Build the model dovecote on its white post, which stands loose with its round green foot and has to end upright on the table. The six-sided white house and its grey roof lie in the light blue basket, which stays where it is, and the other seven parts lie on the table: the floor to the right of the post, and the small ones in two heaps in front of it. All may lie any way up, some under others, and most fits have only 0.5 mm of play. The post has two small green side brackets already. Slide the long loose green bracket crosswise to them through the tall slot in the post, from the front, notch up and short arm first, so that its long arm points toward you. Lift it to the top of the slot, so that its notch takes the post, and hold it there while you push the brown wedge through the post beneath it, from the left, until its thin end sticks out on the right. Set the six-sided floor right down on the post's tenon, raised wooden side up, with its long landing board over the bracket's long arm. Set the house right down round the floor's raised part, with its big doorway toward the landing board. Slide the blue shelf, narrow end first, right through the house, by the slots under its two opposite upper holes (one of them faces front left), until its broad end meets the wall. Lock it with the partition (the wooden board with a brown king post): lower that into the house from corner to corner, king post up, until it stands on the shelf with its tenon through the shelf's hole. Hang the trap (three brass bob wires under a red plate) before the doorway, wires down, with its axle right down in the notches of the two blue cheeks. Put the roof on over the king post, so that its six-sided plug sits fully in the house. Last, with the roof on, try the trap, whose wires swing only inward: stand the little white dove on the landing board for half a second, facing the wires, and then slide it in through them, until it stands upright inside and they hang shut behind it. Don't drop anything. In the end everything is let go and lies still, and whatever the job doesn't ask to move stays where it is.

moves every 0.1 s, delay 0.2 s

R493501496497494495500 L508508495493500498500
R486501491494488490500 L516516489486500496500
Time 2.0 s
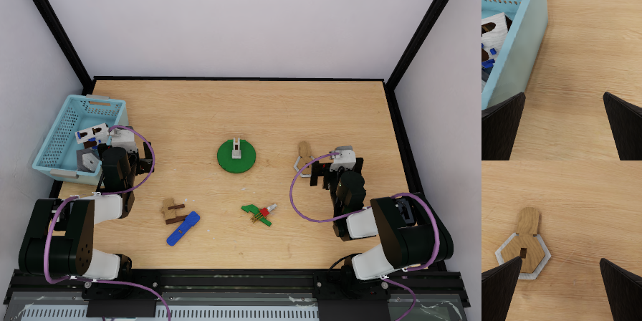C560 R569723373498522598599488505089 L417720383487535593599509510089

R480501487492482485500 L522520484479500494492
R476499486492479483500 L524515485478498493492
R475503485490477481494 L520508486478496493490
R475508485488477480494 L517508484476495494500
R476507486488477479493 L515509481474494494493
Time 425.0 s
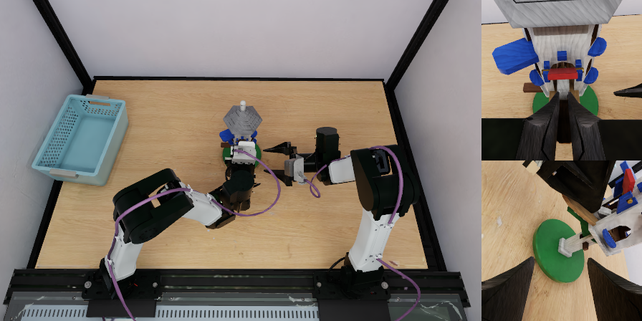C560 R520723375401515502492432573060 L502710380505503600600502495009

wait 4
L501498500
L501498501
L501497501
L501498502
L502497502
L503497502
L504497502
L505498503
L505498504
L505498504
L504498503
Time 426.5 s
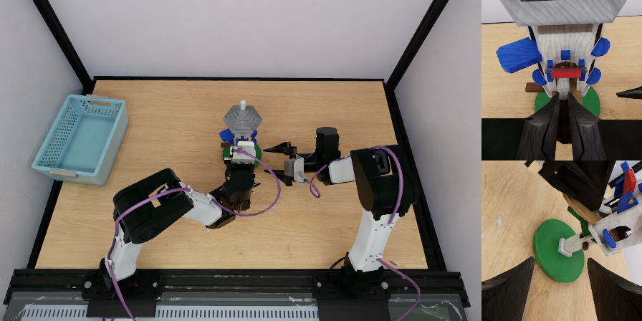C560 R520723375401515502492432573060 L501710381504502600600502496009

L503498503
L503498503
L503498502
L503498502
L501500502
hold
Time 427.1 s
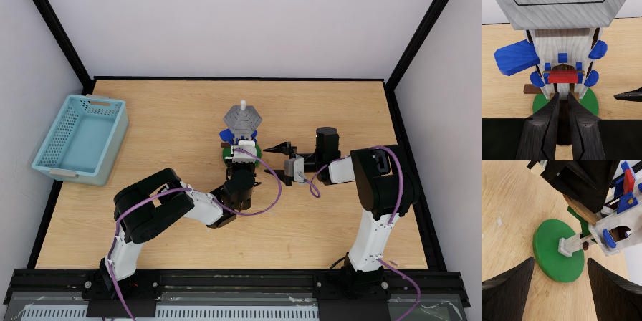C560 R520723375401515502492432573060 L502709381504502600600501496009

hold
hold
hold
hold
hold
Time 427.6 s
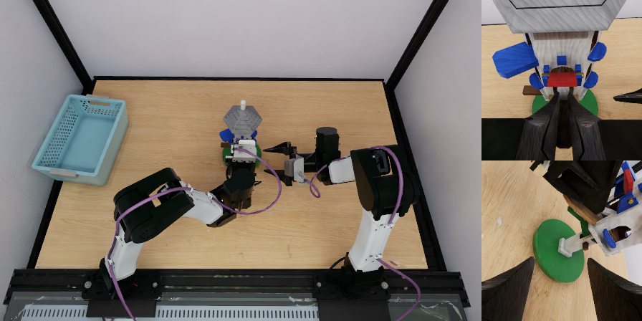C560 R520723375401515502492432573060 L502709381505502600600501495009

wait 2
L500500501
L500500502
L500500504
L500500505
L500501505
L500501505
L501501504
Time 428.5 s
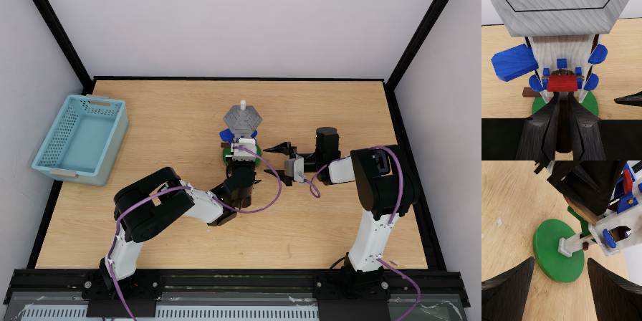C560 R520723375401515502492432573060 L502709383504502600600501496009

L501501504
L501501503
hold
hold
hold
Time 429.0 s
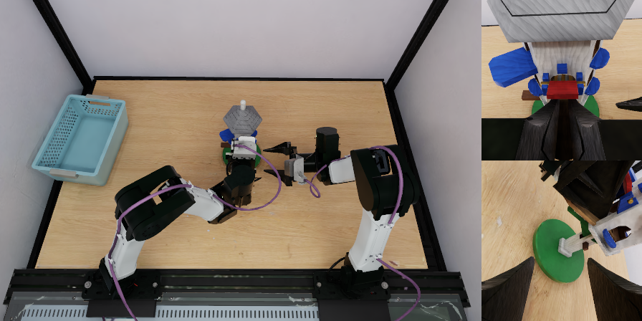C560 R520723375401515502492432573060 L502709384504502600600501496009

hold
hold
L500500501
L500500502
L500500502
L500500503
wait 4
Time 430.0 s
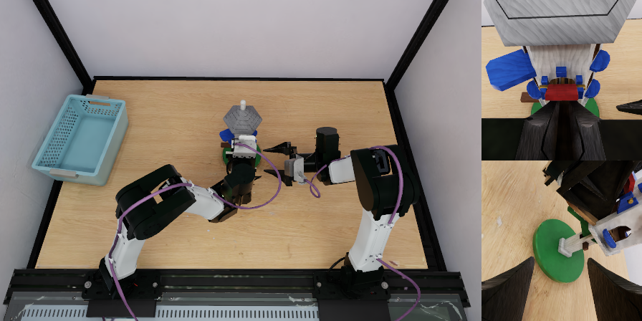C560 R520723375401515502492432573060 L502709385505502600600501495009

hold
L500500500500500500514
hold
hold
L500500500500500501496
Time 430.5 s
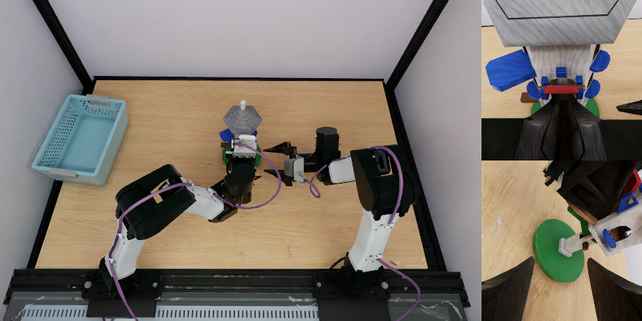C560 R520723375401515502492432572060 L502709385505502600600501495014

hold
hold
L500500498
L501501496
L501501495
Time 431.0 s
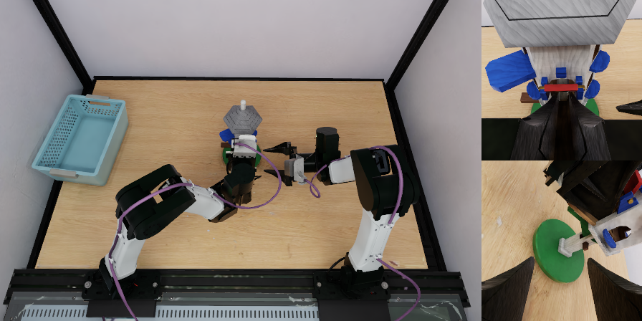C560 R520723375401515502492432572060 L502709385505502600600501495011

L501501494
L501501492
L500501490
L499501489
L499501487
L499501487
L498501488
L498500489
L497500490
L498499491
L498499494
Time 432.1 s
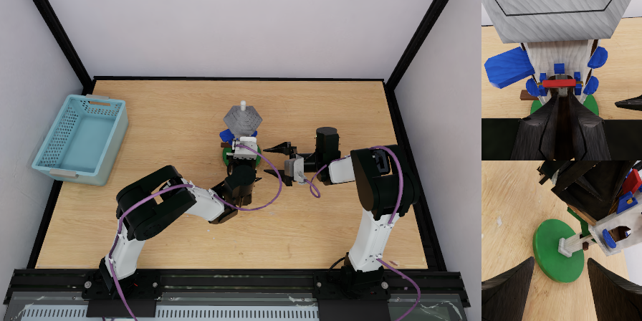C560 R520723375401515502492432572060 L503710384505502600600502495011

L498499497
L498499500
L498499501
L499499501
hold
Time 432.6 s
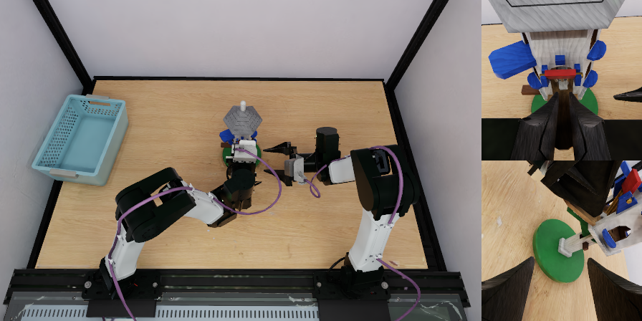C560 R520723375401515502492432572060 L502710382505502600600502495011

hold
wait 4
L499499502
L498498503
L498498503500500499489
L499498503500500499489
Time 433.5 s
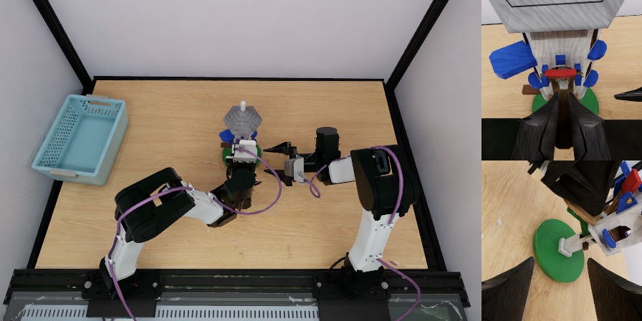C560 R520723375401515502492432572060 L502710382505503600600502495011

L501498502500500499495
L501498502
L501498504
L501498506
L501498507
L501498509
L501498510
L502498511
L503498511
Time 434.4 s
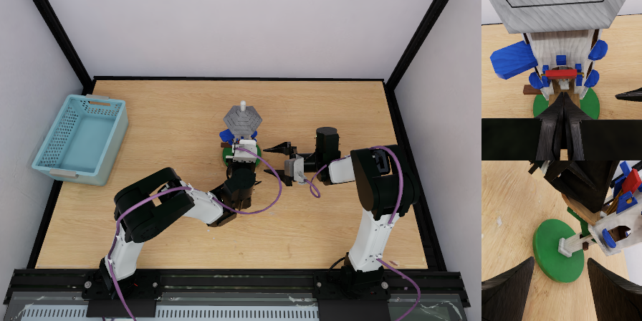C560 R520723375401515502492432572060 L502710382504503600600503496000

L505498511
L506498510
L506499510
L506499510501502498500
L506500510501502498500
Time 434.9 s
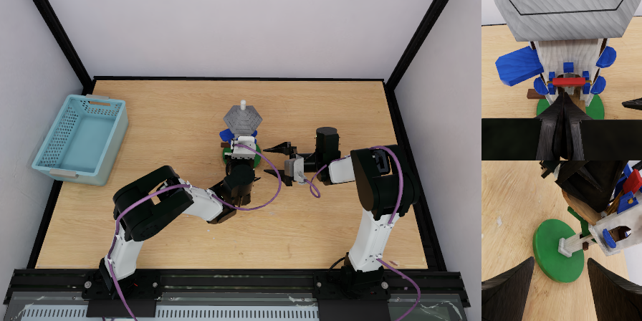C560 R520723375401515502492432572060 L500709384502503600600503498000

L506501509
L507502508
L507502507
L507502507
L507502507
L507502507
L506502506
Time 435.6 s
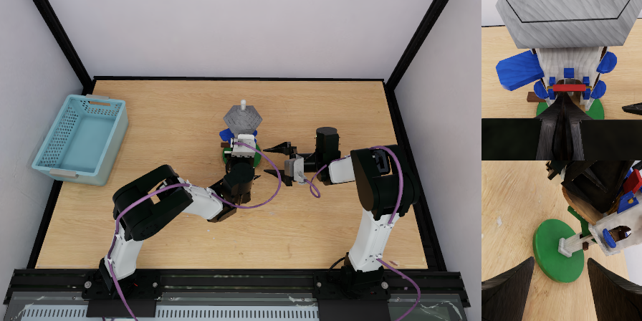C560 R520723375401515502492432572060 L501709385502503600600503498000

L504502504
L502502502
hold
hold
hold
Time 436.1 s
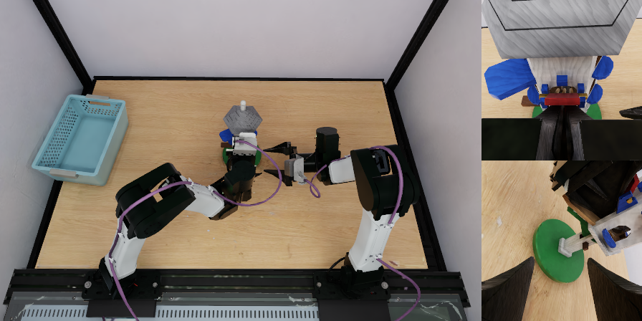C560 R520723375401515502492432572060 L502710387504503600600503496000

hold
hold
hold
hold
hold
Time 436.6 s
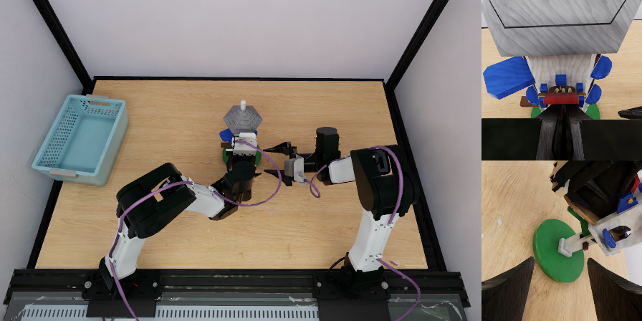C560 R520723375401515502492432572060 L502709387504502600600502496000

L500500495
L501499492
L502499489
L500499487
L499499483
L498499478
L497498475
L496496474
L495495470
L494494466
L494493463
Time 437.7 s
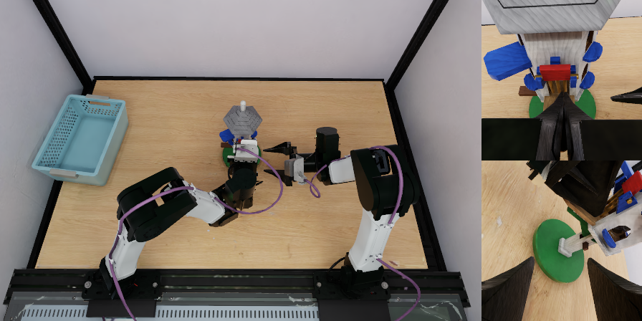C560 R520723375401515502492432572060 L503710381505502600600502495000

L494491463
L493491465
L491492469
L490493473
L490494481
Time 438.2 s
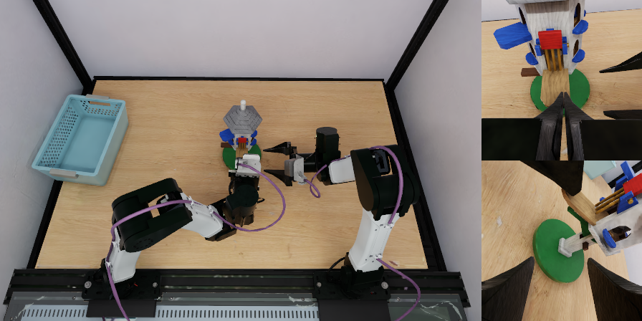C560 R520723375401515502492432572060 L504709369507502600600503493000

L491494484
L491494485
L492495484
L493495483
L493494483
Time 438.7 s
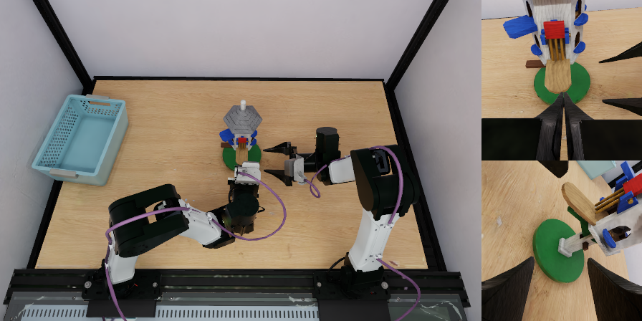C560 R520723375401515502492432572060 L503708364505502600600504495000

L493494484
L492494486
L492495489
L492497492
L492497493
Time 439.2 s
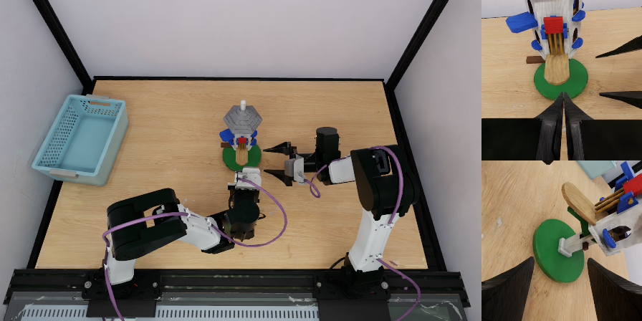C560 R520723375401515502492432572060 L504708361505502600600503494000

L493497493
L494497494
L497497496
L498500498
L499503500
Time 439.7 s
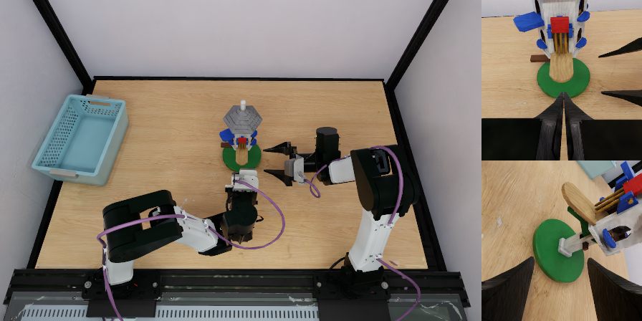C560 R520723375401515502492432572060 L502706359504501600600501496000

L499504500
L500503500
L500503500
L500502500
L500502500
hold
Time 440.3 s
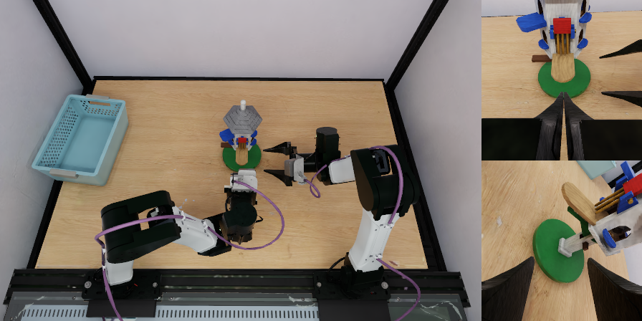C560 R520723375401515502492432572060 L502706359504501600600501496000

hold
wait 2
L501490497500501500530
L501480493500501500530
L501469490500501500540
L501461488500501499532
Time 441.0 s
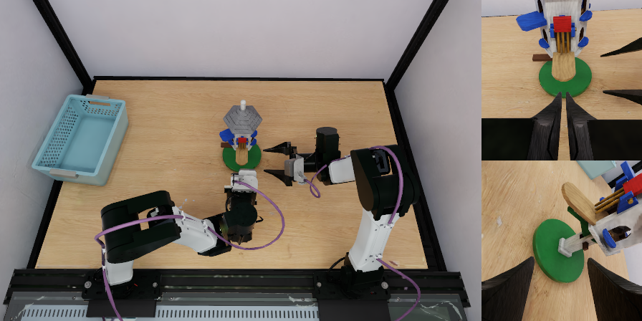C560 R520723375401515502492432572060 L501706359504502600600503496016

L500471492500500499527
L501484497500499500513
L502493501
L503497501
L504495502
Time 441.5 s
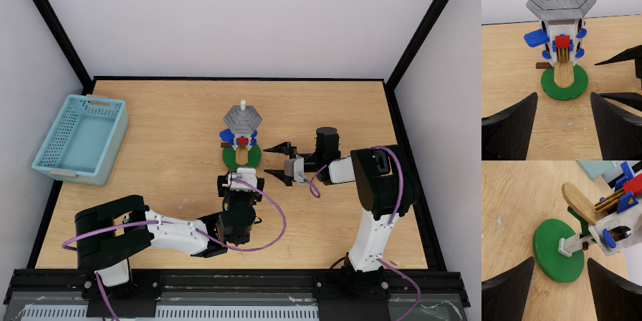C560 R520723375401515502492432572060 L501697355506502600600503494060

L504494502
L504495502
L502498501
hold
L500502500
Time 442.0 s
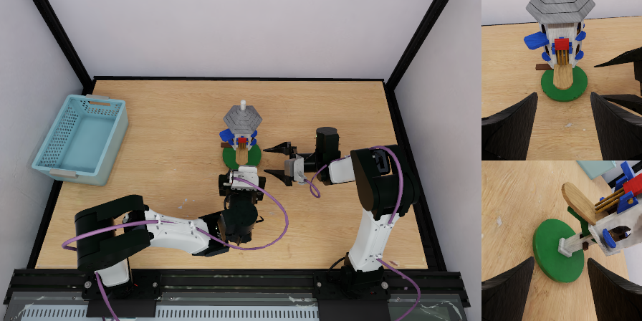C560 R520723375401515502492432572060 L502696355505502600600502495060

L501502500
hold
hold
hold
hold
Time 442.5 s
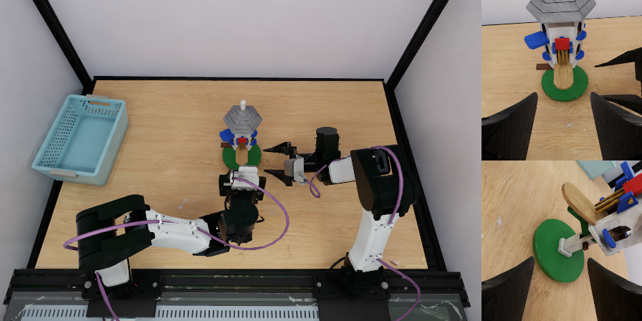C560 R520723375401515502492432572060 L502696356505502600600503495060

hold
hold
hold
hold
hold
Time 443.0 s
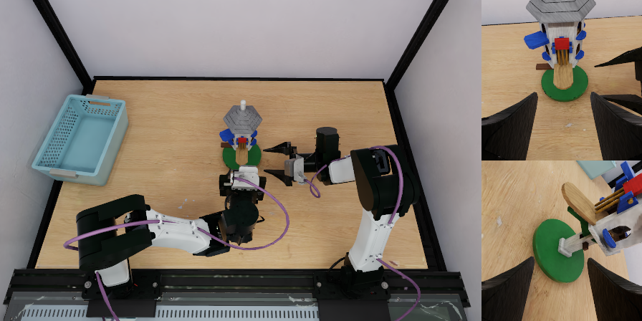C560 R520723375401515502492432572060 L502696356505502600600503495060

hold
hold
hold
hold
hold
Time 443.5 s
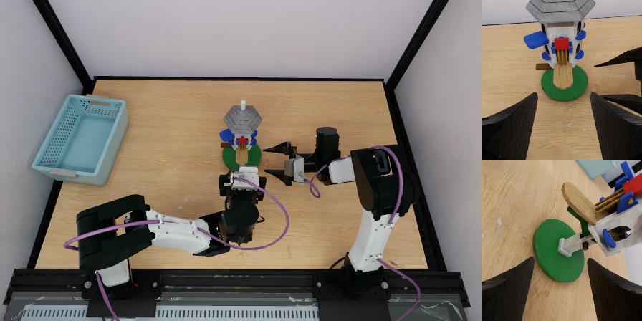C560 R520723375401515502492432572060 L502696355505502600600503495060

hold
hold
hold
hold
hold
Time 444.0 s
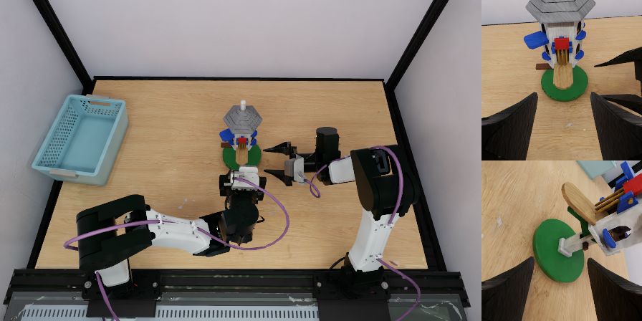C560 R520723375401515502492432572060 L502696355505502600600503495060

done
